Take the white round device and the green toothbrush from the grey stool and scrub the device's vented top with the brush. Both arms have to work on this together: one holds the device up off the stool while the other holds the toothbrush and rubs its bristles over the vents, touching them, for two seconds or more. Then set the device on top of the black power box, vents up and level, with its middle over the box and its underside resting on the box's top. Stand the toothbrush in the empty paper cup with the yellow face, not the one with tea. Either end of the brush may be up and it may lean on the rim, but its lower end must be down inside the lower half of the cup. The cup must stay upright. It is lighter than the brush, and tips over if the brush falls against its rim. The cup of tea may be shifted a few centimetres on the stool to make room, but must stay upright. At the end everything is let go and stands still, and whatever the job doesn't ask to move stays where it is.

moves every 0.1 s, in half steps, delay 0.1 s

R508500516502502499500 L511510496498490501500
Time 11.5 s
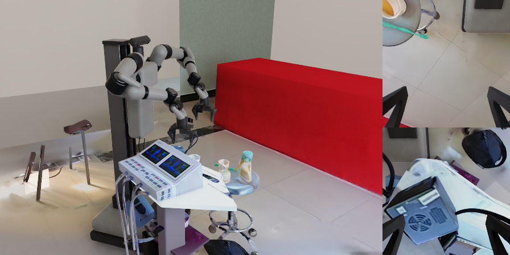C520 R491670660501600500594499467090e423585626 L520669747500600501405500532089e489583815

R513498531503506497500 L523520492496478499500
R523498558507508495500 L533530486494468500489
R527500575509508497500e560532506 L532536482492466503489
R536502585509508497500e570542511 L534538482490466501488e525546481
R542504576509512495500 L529538481490464501494e523546481
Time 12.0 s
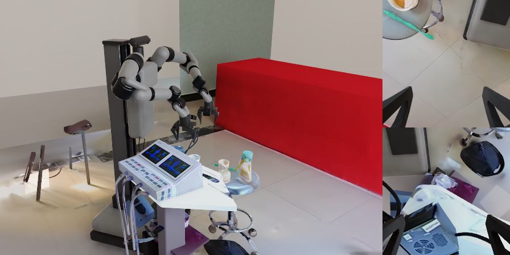C520 R499670676505600506591497459090e434594628 L528678744499600495400499503073e493594812

R554514568510514492500 L534532484492464501491
R547534566511514496500 L538532480492464501494
R552546551514516497500e551570529 L528538484492464503491
R559546541513516495500e540562528 L526540484493464505494
R563552522511514494500 L526538484493466505491
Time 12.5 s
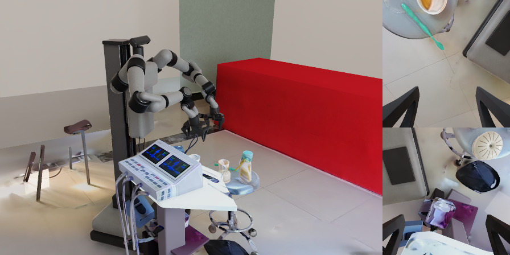C520 R512677687512598514585497448090e446609633 L537685741500599489404497473060e496607808

R560558515511514494500 L528538484492464503494e501562478
R561560506511514494500 L526538482491464503490e498560475
R561560499511514494500 L530534483492464503493
R561560499511514494500 L534534484492464501491
R562560501511514494500 L527540480491466503494
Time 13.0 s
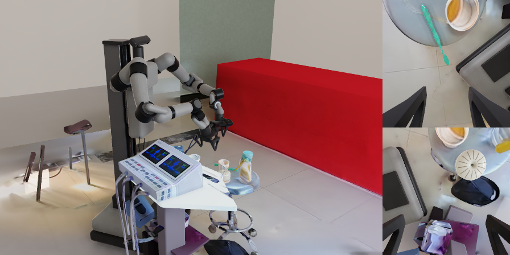C520 R530693688520596522577499436090e451623641 L547695737505598482419493442043e496625800

R558562503509512495500 L526548482491466505490e492554460
R556566501509512495500 L531550479491464505493e495546455
R545568501505510496500 L542564474492466501492
R536572500503506497500 L545578471492468501495
R524564502 L534582475496482501500
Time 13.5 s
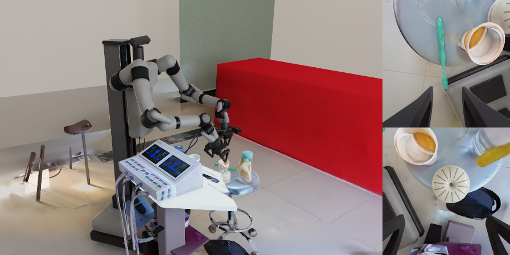C520 R542709687525593525572500430090e455632649 L555712733507597478440486421029e495636789

R515554499 L525576476498492501500
R508538499 L520550478
R504528501 L516528479
R503514501 L512508485
R500504500 L508498493
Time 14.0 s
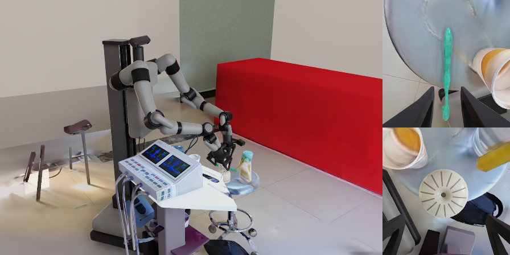C520 R544717687525593526571500430090e457635653 L558724730507597478442486420029e497638781

L505494496
L505494496
L504496499
L504496499
L503496497
L503496497
L504496499
L504496499
L504496499
L503496497
L503496497
R499518504 L502516495494504502493
R501534508 L500534489489506506493
R501544515 L497546492491504505495
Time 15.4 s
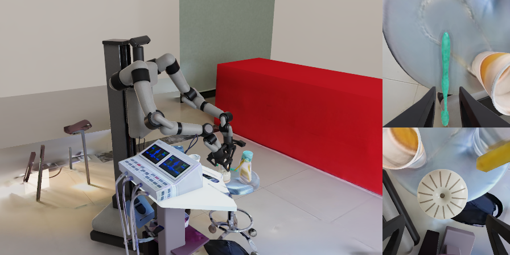C520 R544720687525593525572500430090e458636655 L558727729505596474441482422022e497638778

R506542517 L500546487
R512540517 L502538487
R515538518 L502530487
R510532518 L507516489
R510526516 L506510492
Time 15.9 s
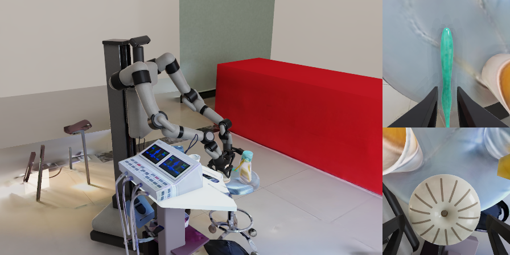C520 R546730690525594525572500430090e461639662 L556738728503596473440480423021e498638772

R508518512 L509504495
R505514509 L509502497
R505506507502500499460 L508498497498498501479
R503502503502502499460 L506496498497498499479
R503500501500502500460 L506496500499500498492
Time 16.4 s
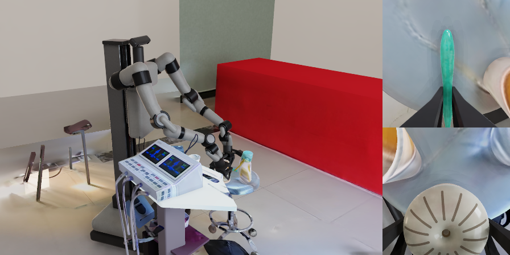C520 R547733691525593526571500430072e463639666 L557739727503596472440479423009e499637769

R501500502500500500460 L506496500499500498492
R501500504500500500460 L504498499500500500491
R501500504500500500460 L504498501
hold
L503498503
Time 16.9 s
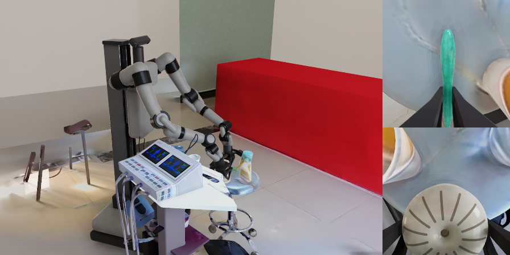C520 R547733691525593526571500430072e463639666 L557739727503596472440479423010e499637770

L503498501
L503498501
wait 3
R501476502 L503476503
R500454500 L506454504
R502426499496500495490 L517428513495496498491
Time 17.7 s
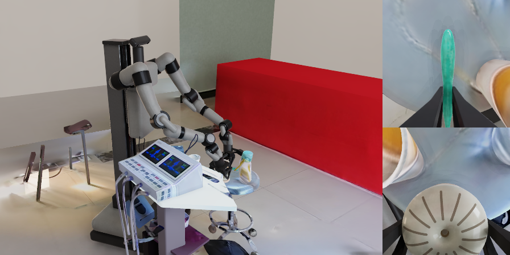C520 R546730693524593527571502430072e462639664 L558734725503595469440477423010e499637773

R508408487488502491490 L522418526493492498491
R507402491485502488490 L532412531489488498491
R503406503485502488490 L537412532485486499491
R493428534480504486490 L537412532483486500491
R489448559475504483490 L535412528482488498491
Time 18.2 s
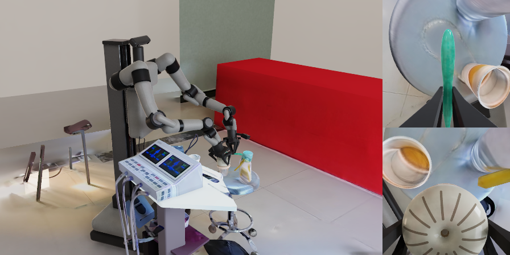C520 R546708695534593509568482428072e459639661 L567708730509589456447466422010e499633787

R483472584478502485490 L534410524482488498491
R479490601481502483490 L530410523483488500491
R483494595481504483490 L523414517485488499491
R483496595480504486490 L515418512485488499491
R502494590485502486490 L501450497489490500491
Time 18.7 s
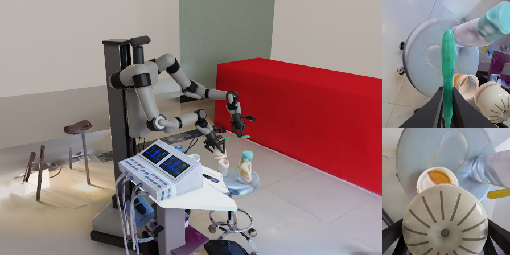C520 R542706715546589492562462432072e460645673 L574686733515581444454455423010e498630793

R518496585488502489490 L495480491492494501491
R535494568494502494490 L488508485
R546490562 L488518485
R544490546 L493516486
R537490532 L495518487
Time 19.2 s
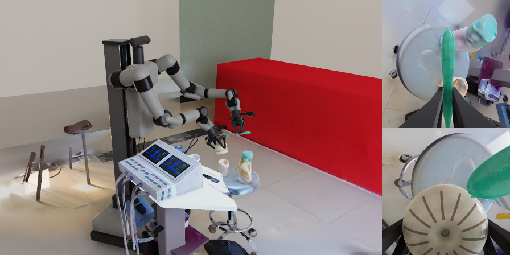C520 R548707732548587487561457433072e465645691 L573685731516579441456452424010e496633794

R522492515 L495514491
R512492504e500502511 L496510495
R508494499e496506506 L498508501e500494506
R503496501 L498506501
R499496504 L496502501
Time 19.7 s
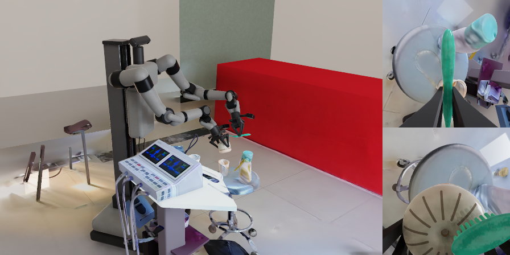C520 R550707733548586486560456434072e467643695 L572688728515579441456452424010e496633793

R503494501 L504498505
R503494501
R503494501
R503496501
R503494501
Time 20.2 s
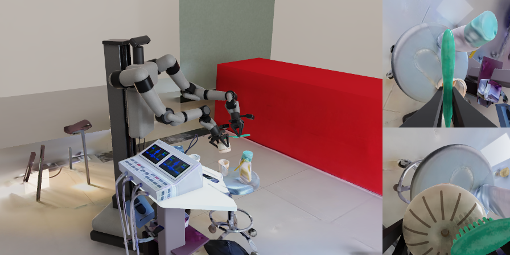C520 R550707733548586486560456434072e467643695 L572688729516579441456452424010e496633793

R503494501
R502494499
R502494499
R502496499
hold
hold
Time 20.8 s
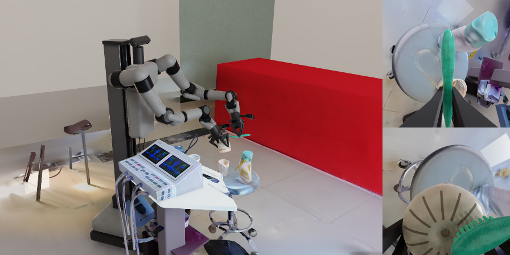C520 R551707733549586487560456433072e467643695 L573688729516579441457452424010e496633793

L499516492
L500534483503500501491
L489532487
L479514488497502503491
R505494502 L487506498
R505494502 L492512503
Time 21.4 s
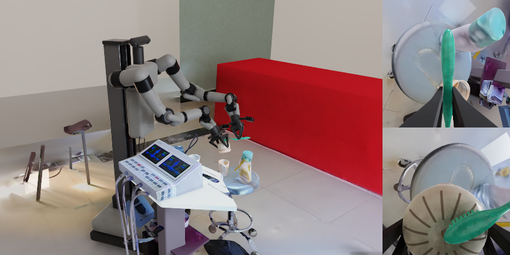C520 R550707733548587486560456433072e466644695 L571692728516580442457453423010e497633792

R503494503 L506510500496500501491
R503496503 L515508495
R504496505 L523506492
R504494505 L517500483498502501492
R504494505 L505496477494504502491
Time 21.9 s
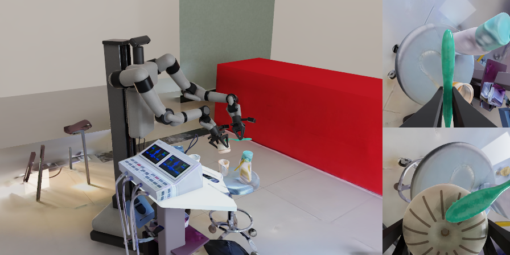C520 R550707732548587486560456433072e466644695 L575693729516580442459452423010e498632791

R502494506 L499496479
R502496506 L487502488
R501498504 L478506493496502501491
R501498504 L475510501
R501498504 L473516507495500504491
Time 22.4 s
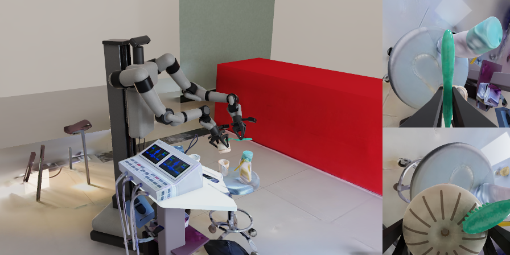C520 R550707732548587486560456433072e466644695 L573692725515578439457449425010e498632790

R502496506 L484518514
R504496505 L495516510
R505496502 L505514502497502503491
R503496503 L516512498
R505494502 L519510493
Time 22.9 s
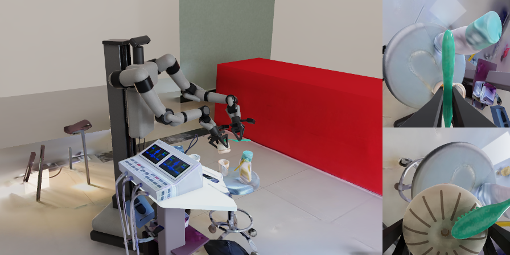C520 R550708733548587486560456433072e466644695 L574694729514577438459447425010e498633791

R505494502 L514500480496502499491
R505494502 L506496475494504500491
R505494502 L496498478494502500491
R505494502 L485502488
R503496503 L479502495496502501491
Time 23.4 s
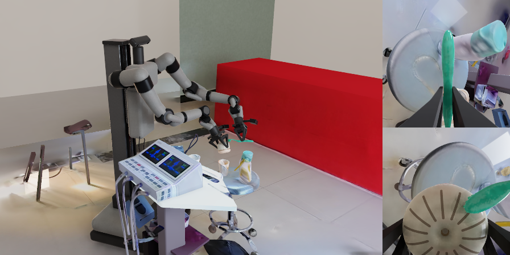C520 R550707733548587486560456433072e466644695 L576694726514575436458446427010e499631789

R503496503 L473508501495502504491
R503496503 L474514509
R503496501 L482516510497500503491
R503496501 L491518510497500503491
R503496501 L503516503495502504491
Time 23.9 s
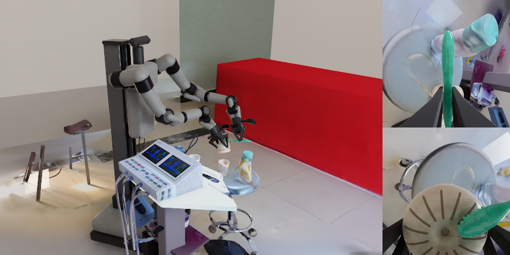C520 R550707733548587486560457433072e466644695 L573693726513573433458443430010e498632791

R503496501 L512518498
R504496501 L517514494500500500491
R503496501 L510506481
L502502476494504500491
L494500477494504500491
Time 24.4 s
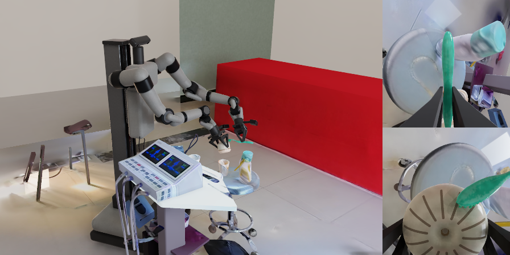C520 R550707733548587486560456433072e466644695 L577696727513572432460441430010e500631789

L484500485494502500491
L476502492494502502491
L473508501492502503491
L472514512495502504491
L481518511495502504491
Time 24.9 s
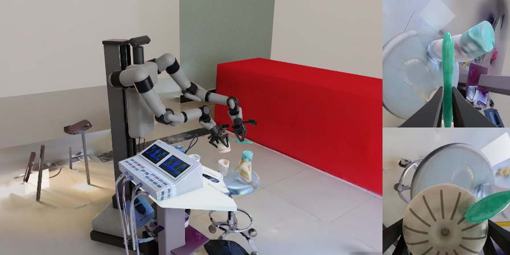C520 R550707733548587487560456433072e466644695 L575694726513568428458438434010e499632790

L486520507495502504491
L497518499495500504491
L504522494498500505491
L513514502
L515500499
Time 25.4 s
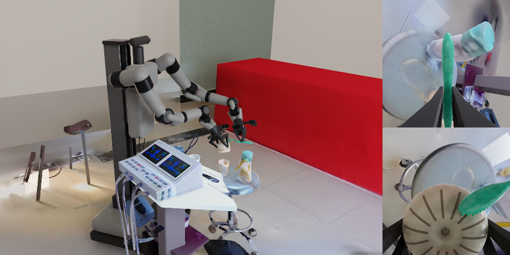C520 R550707733548587487560456433072e466644695 L577696727512567426460435435010e500630789

L515488501
L518482502
R498506494 L515480499
R495508493 L509482497
R496508495 L500492494
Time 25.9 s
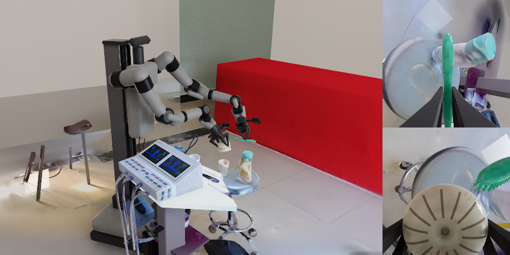C520 R551706734549586487560456433072e466643696 L582691729513567427460436435010e503627787

R495508493 L494500496
R495508493 L492504494
R495508493 L492506494
R495508493 L492506494
R495508493 L492504494
R496506495 L492502494
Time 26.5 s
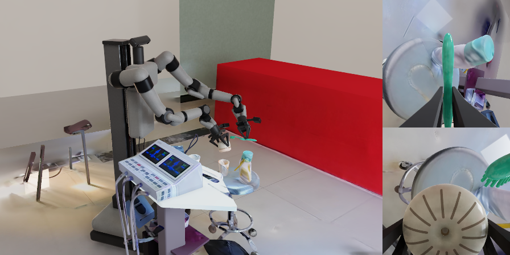C520 R551706734549586487560456433072e466643691 L582692729513567427460436435010e502627788

R497504497 L492502494
R499504496 L492504494
L492504494
L492504494
L492504494
L492504494
R486488486504492505490 L488496491492508496491
R472474470508484510490 L483486489488512489491
R455458446512476515490 L481476488481514481491
R445450428515472518490 L478476497478514480491
R441446417513474519490 L472476493476516479491
R439448413511476519490 L471470489475518477491
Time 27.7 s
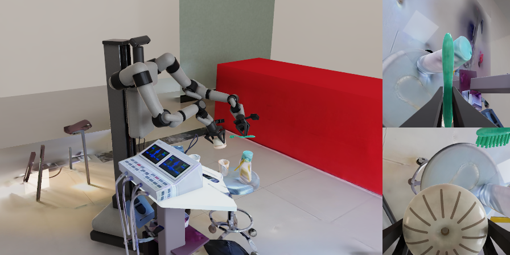C520 R540694723539592508577472443072e463637669 L578684724513551415442434452010e498629795

R439448418510478518490 L467470484475518477491
R441446423511482513490 L466470482474518475491
R438446422508486510490 L461468480474518475491
R440444421507488508490e445416411 L458470477475518477491
R440444421507490508490e438410420 L452472472474518475491
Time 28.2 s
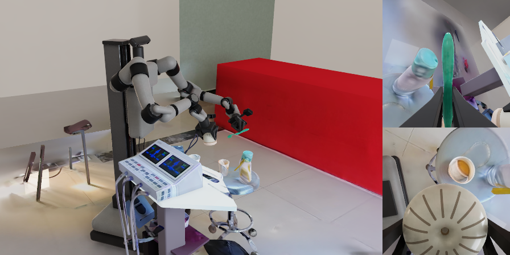C520 R524681705526594522588486455072e452619642 L570675718507527404422441478010e490634802

R443442418505490509490 L448474468476518475491
R440442421505490509490 L440474462476518475491
R438442422505490509490 L438474458474518475491
R438444422505492509490 L435474455475518477491
R438446420505494509490 L435478455475518477491
